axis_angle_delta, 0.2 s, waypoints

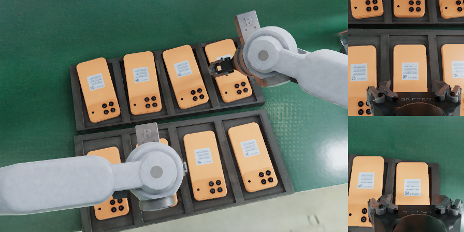R 548 -167 52, 38 5 -92, 15 -99 1, 87. L 313 50 47, 22 -2 -97, 0 -100 2, 87. Camera 101 43 1022, 33 -5 -94, -16 -99 0

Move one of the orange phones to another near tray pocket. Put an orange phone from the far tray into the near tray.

right position: -0.2 -0.1 -1.9; rotation: -0.08 0.81 -0.58 0.3; gripper: 8.6
left position: -0.1 0.1 -1.8; rotation: 0.30 -0.94 0.18 0.4; gripper: 8.5
